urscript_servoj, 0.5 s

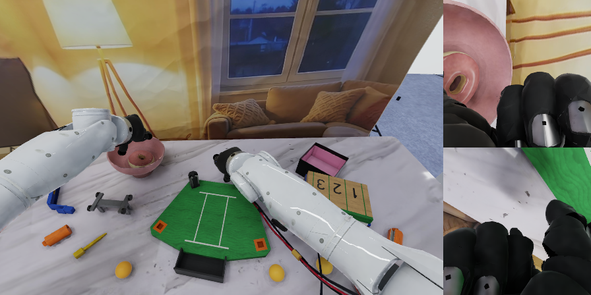R joints -48 -78 34 -61 -68 5 25, 610 -26 79, 14 -2 -99, -99 -5 -14, 46, tips -65 -103 192, -54 -161 206, -50 -116 104, -25 -109 113, -14 -106 107. L joints 33 -60 -31 -49 107 -28 -10, 699 325 161, 32 56 -76, 87 -49 0, 85, tips -54 87 212, -40 192 217, -23 116 122, -2 110 119, 11 106 111. Camera 164 -9 619, 72 1 -69, 0 -100 -2
servoj([-0.8431, -1.3616, 0.5874, -1.0705, -1.1853, 0.0947, 0.4278]) # right
rq_move(129) # right
set_thumb([-0.065, -0.103, 0.192]) # right
set_index([-0.054, -0.161, 0.206]) # right
set_middle([-0.050, -0.116, 0.104]) # right
set_ring([-0.025, -0.109, 0.113]) # right
set_little([-0.014, -0.106, 0.107]) # right
servoj([0.5743, -1.0490, -0.5459, -0.8633, 1.8668, -0.4952, -0.1737]) # left
rq_move(26) # left
set_thumb([-0.054, 0.087, 0.212]) # left
set_index([-0.040, 0.192, 0.217]) # left
set_middle([-0.023, 0.116, 0.122]) # left
set_ring([-0.002, 0.110, 0.119]) # left
set_little([0.011, 0.106, 0.111]) # left

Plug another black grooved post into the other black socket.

servoj([-0.7554, -1.2603, 0.4481, -1.0874, -1.3233, -0.0680, 0.4733]) # right
rq_move(121) # right
set_thumb([-0.064, -0.104, 0.192]) # right
set_index([-0.053, -0.161, 0.206]) # right
rq_move(21) # left
set_thumb([-0.053, 0.087, 0.212]) # left
set_index([-0.040, 0.192, 0.218]) # left
